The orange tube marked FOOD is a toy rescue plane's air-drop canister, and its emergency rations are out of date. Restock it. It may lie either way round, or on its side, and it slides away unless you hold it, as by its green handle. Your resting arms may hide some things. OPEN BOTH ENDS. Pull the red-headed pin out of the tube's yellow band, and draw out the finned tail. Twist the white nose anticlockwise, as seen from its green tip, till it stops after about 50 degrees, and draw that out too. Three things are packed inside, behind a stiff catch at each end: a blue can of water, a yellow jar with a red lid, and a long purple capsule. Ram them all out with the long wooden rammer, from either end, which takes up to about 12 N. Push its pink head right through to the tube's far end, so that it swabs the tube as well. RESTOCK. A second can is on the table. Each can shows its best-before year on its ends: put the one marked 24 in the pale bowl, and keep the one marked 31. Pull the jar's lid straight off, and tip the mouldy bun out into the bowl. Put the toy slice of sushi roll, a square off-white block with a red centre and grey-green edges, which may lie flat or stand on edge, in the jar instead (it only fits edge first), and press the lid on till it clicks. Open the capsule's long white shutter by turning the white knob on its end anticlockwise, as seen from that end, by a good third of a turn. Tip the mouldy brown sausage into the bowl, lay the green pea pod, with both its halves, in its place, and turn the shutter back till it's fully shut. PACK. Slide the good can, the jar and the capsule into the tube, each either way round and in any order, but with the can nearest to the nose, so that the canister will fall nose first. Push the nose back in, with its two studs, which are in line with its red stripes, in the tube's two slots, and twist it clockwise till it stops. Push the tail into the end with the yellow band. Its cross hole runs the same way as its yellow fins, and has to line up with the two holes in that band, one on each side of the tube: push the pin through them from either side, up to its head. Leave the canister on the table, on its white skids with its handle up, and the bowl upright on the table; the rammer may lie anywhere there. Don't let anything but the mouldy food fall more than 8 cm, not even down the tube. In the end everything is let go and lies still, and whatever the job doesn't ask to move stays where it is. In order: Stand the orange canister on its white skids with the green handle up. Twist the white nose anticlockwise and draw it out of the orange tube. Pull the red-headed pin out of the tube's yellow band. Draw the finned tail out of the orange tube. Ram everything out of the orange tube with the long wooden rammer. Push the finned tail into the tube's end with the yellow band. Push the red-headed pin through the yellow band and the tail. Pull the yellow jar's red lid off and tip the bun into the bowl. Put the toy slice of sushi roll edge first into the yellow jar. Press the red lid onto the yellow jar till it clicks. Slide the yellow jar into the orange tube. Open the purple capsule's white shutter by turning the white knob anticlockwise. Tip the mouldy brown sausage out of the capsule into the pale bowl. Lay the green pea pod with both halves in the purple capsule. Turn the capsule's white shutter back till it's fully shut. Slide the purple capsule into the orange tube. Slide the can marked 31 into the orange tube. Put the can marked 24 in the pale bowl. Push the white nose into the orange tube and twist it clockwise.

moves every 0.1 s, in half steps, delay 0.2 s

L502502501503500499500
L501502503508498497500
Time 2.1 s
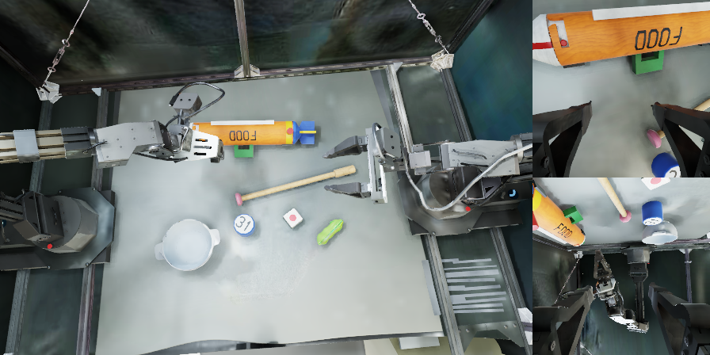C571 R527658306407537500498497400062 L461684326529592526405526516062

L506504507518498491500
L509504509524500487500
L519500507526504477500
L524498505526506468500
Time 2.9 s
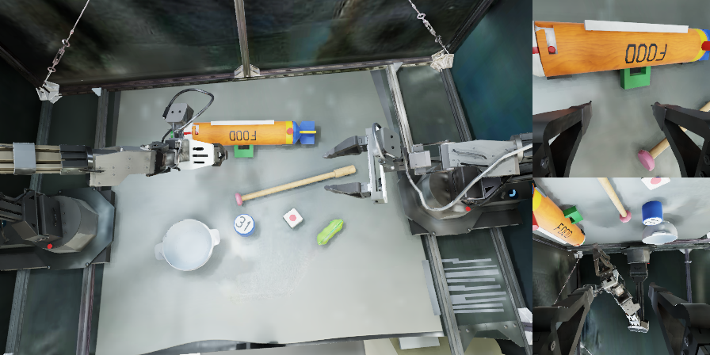C571 R527658306407537500498497400062 L466687328549576542413546518062

L523508489479516479500
L520514490474516486500
L519510491476512491500
L514508493478508499500
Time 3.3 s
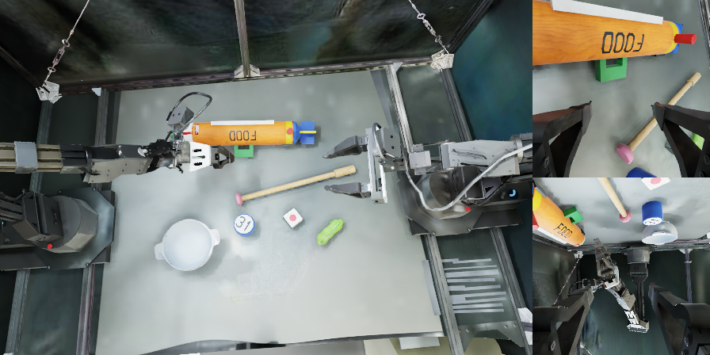C571 R527658306407537500498497400062 L471688325564571528424562519062

L517506492476512504500
L519510493474516514500
L518512495474516523500
L515512500483514532500
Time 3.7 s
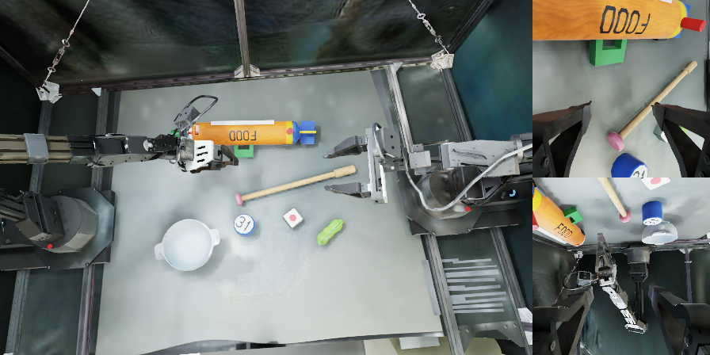C571 R527658306407537500498497400062 L474692321563577508423563507062

L514512502489514537500
L510512507500510542500
L511510510508506544500
L514504509518504542500
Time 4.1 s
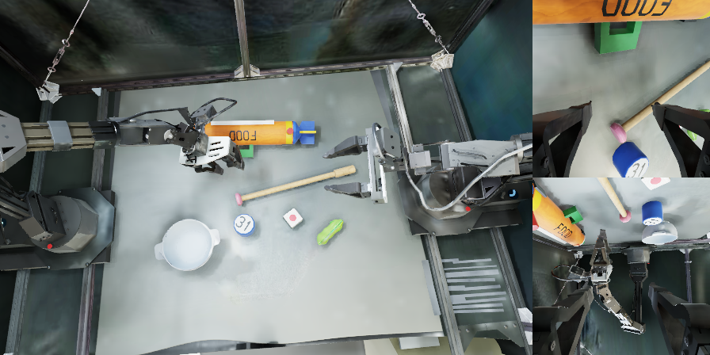C571 R527658306407537500498497400062 L475695321546589498411546504062

L515502509524502538500
L515500511531498534500
L515498511534496531500
L516496512538496527500
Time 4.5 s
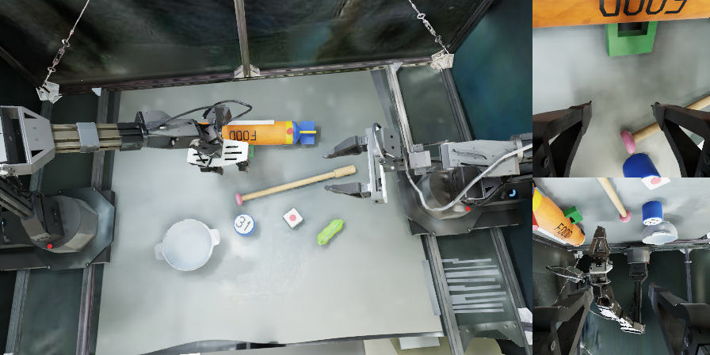C571 R527658306407537500498497400062 L475698321521597508402521506062

L516496514542496524500
L517492515544494518500
L516492514544494514500
L516490514546494510500
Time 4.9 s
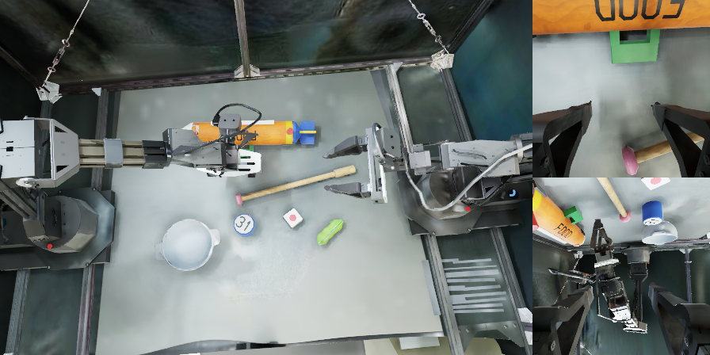C571 R527658306407537500498497400062 L476700322503595530400502503062

L516490514547496508500
L516490514548496507500
L516488514548498505500
L515488516550500501500
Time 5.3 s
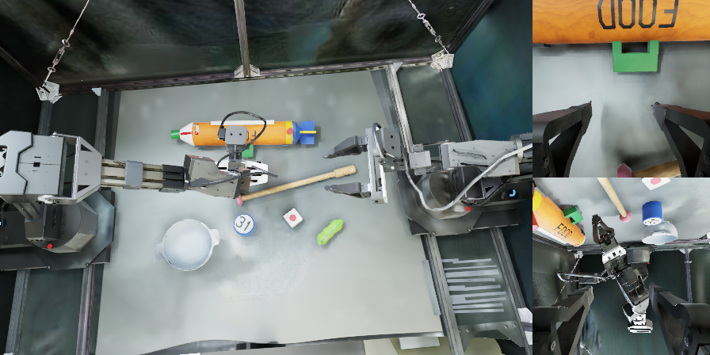C571 R527658306407537500498497400062 L477701324493584554400494497062

L516488514549500499500
L516486514548502496500
L516486512549504494500
L516486514544506492500
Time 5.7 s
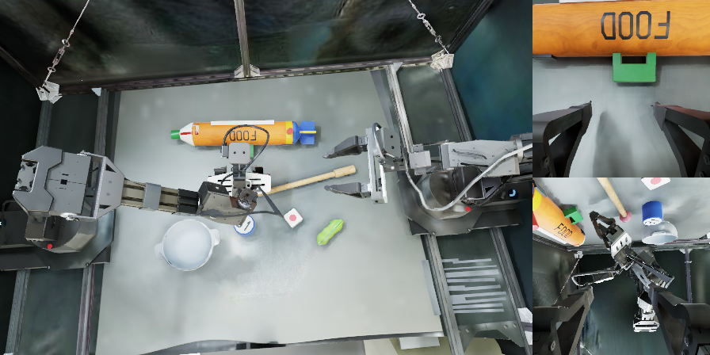C571 R527658306407537500498497400062 L478702326491562578400494494062

L512490517536508493500
L507490514524506496500
L505492513517504497500
L505492513515504496500
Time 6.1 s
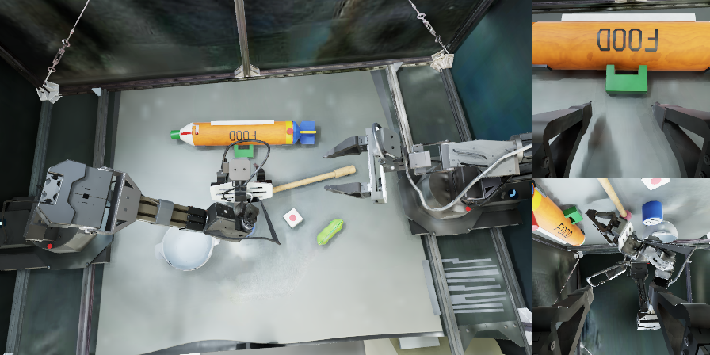C571 R527658306407537500498497400062 L479702328496547588400498496062

L504494511510502498500
L503492508507502499500
L502490505
L503490503
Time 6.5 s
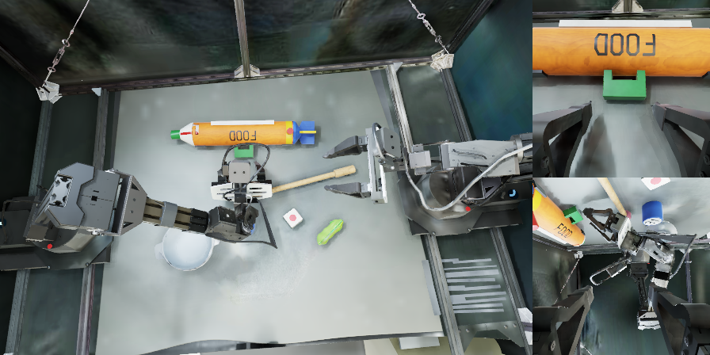C571 R527658306407537500498497400062 L480703330497542591400499497062

L501490503
L501490503
L501490503
L501490503
L501488503
L499490502
L499492502
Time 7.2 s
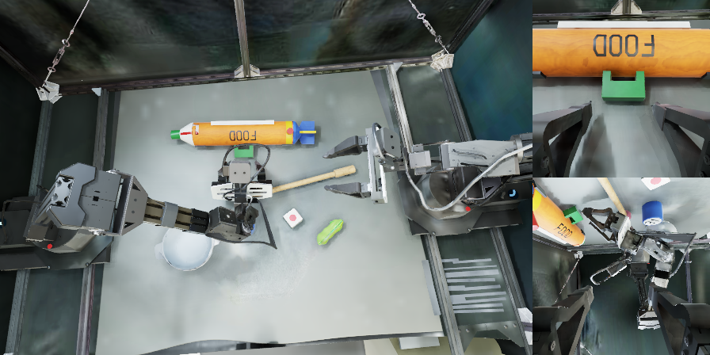C571 R527658306407537500498497400062 L480702330497541591400500497062

L500492500
L502492501
L502492501
L502492501
L502494510
L500498520
L499506530
L497510536
L497510536
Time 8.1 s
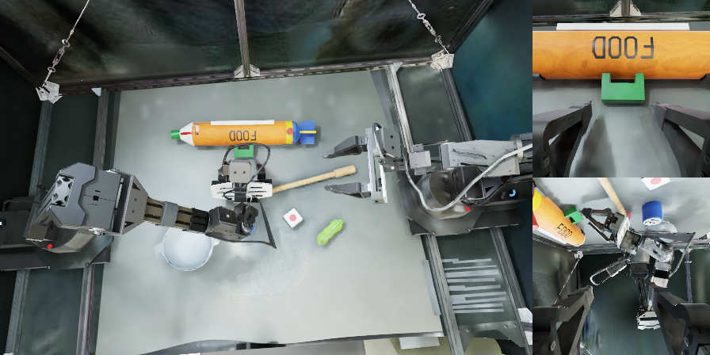C571 R527658306407537500498497400062 L480702332498541591400500498062

L495510529
L498510523
L498508519
L497508521
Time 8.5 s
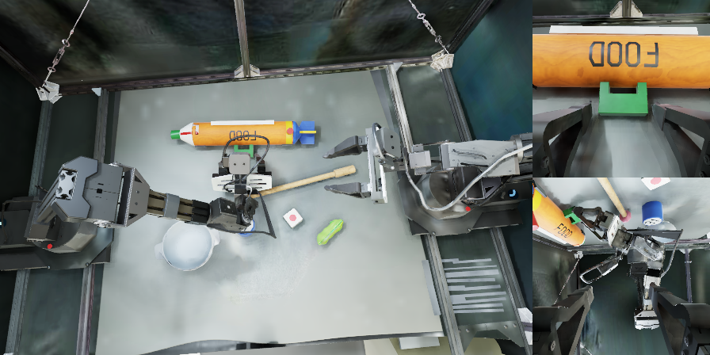C571 R527658306407537500498497400062 L480704336498541591400500498062

L500508520
L499508517
L499504513
L499504511
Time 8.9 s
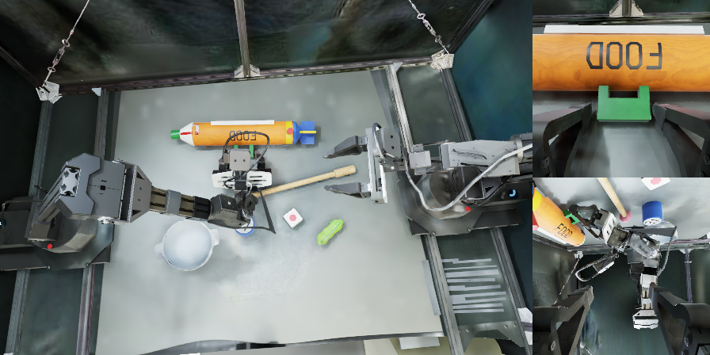C571 R527658306407537500498497400062 L479705339498541591400500498062

L500504509
L498504508
L497504505
L497502505
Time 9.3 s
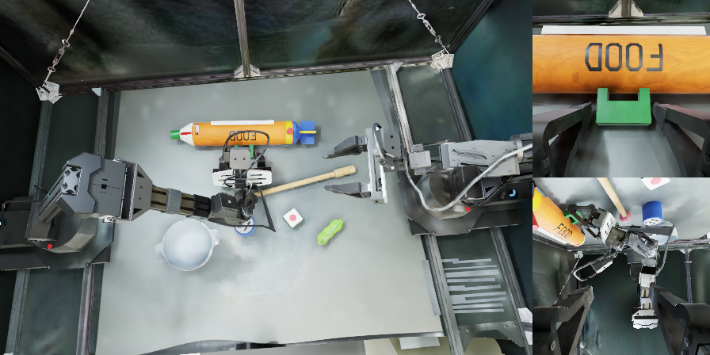C571 R527658306407537500498497400062 L480705340498540591400500498062

L497504505
L497504505
L497504505
L497504505
L497502505
L498504504
L497504505
L496504505
L497504505
L498504504
L497504503
L498504504497498501473
L498504504497498501473
L497504501497498501484
L497504501497498501483
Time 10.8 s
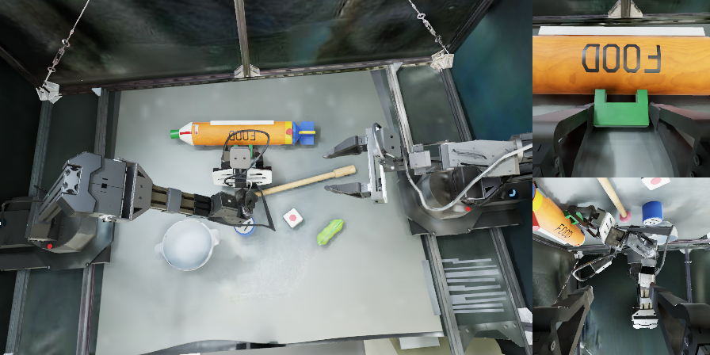C571 R527658306407537500498497400062 L480705340499540591400500498052

L497504501497498501483
L497504501
L497504501
L499500502
L497496503
L497486501
L497478501493498501490
L497466503485498500490
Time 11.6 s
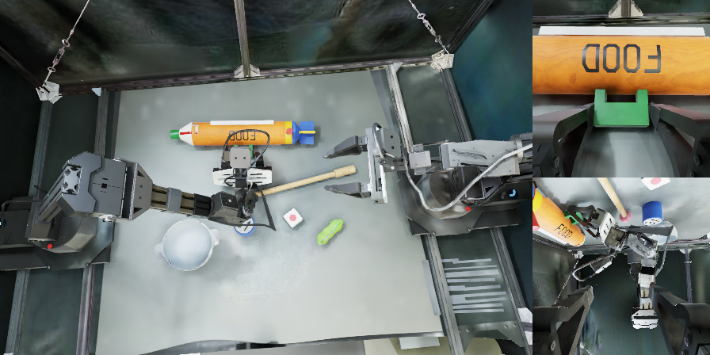C571 R527658306407537500498497400062 L480705340498541591400500498052

L498454504478498499490
L497452505470496497490
L500450504464496497490
L505450504460496492490
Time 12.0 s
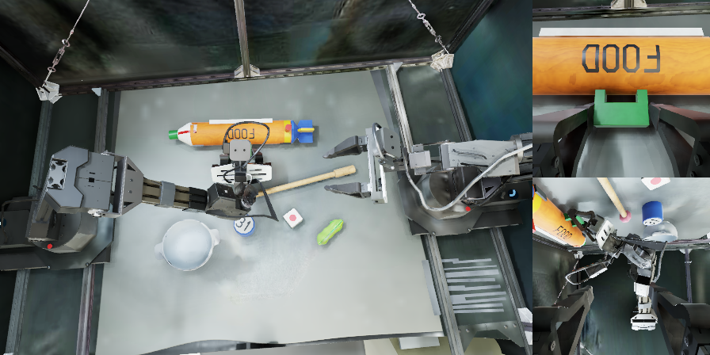C571 R527658306407537500498497400062 L479703340496554584400498496052

L509448504459498490490
L512448503457498489490
L516444503458498487490
L519444502459498488490
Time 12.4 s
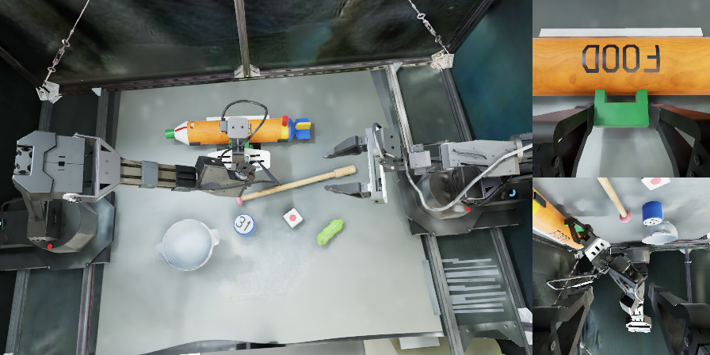C571 R527658306407537500498497400062 L477699340494575566400496495052

L519442502459498488490
L520442500459496488490
L520442500458496485490
L520444500458496487490
